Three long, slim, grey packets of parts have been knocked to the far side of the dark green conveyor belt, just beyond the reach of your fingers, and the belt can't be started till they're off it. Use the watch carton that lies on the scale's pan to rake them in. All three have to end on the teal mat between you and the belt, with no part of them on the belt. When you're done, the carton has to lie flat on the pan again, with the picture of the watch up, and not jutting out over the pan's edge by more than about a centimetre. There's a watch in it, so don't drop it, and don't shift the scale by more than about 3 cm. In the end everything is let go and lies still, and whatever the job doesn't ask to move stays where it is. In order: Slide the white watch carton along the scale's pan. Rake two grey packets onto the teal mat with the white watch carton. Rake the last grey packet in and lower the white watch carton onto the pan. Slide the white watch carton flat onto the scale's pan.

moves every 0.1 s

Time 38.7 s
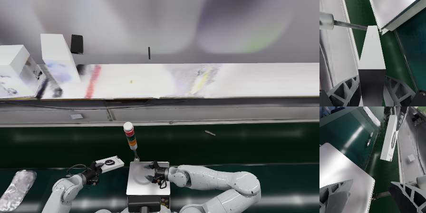C548 R475751338414545524481428567058e597686297 L409748346540560569474580445022e377717222

R496486498513496507500 L517489494509512490490
R497486499513495507500 L518488494509512490490
R497487499513495506500 L519488494510512490490
R497487500513496506500 L518488495510513490490
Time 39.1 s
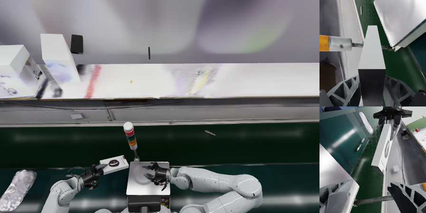C548 R473745338409532526484414549058e598688295 L417743343560544566477589461022e379720220

R497487500513496507500 L518489495510513491490
R497487499513496507500 L518488495510513491490
R498488500513496506500 L520488494509513490490
R497487500513496506500 L519488495509513490490
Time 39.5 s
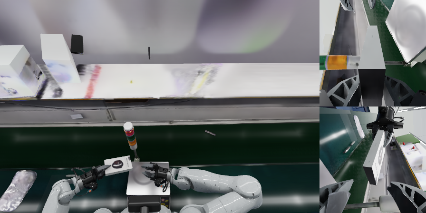C548 R472738338405518525489405529058e599690295 L424738340577527558483596478022e378723223

R497487501513496506500 L519488495510513490490
R497487500513495506500 L519487494510513490490
R497488499514495506500 L520487494510514490490e474456519
R497488500513496506500 L521490492507514491490e473452524
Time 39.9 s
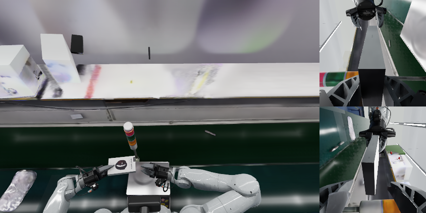C548 R471732337402505521497400508058e598691297 L432732338589507546494600495022e373719229

R497488500512496506500 L522491492507514491490e480471526
R498487500507497503500 L522491495503508495490
R499488501 L520489500
R499485501 L523485499
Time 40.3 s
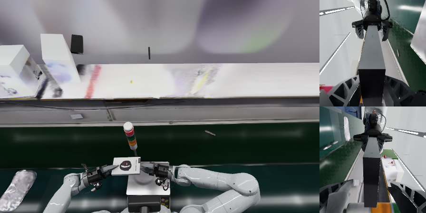C548 R470728338402500518500400500058e598690297 L439728337592500538500600500022e369712235

R499484500 L524485499
R500484499 L524486499e496488505
R500484500 L524486499e496488506
R500489500 L515491498
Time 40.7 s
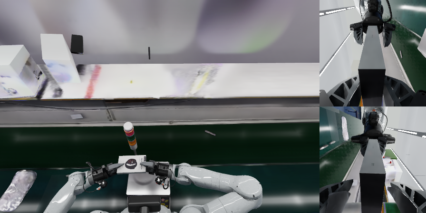C548 R470722338402500518500400500058e599689294 L448722337593500538500600500022e368708236

R500495500 L506497498
hold
hold
hold
R500499500500500500460
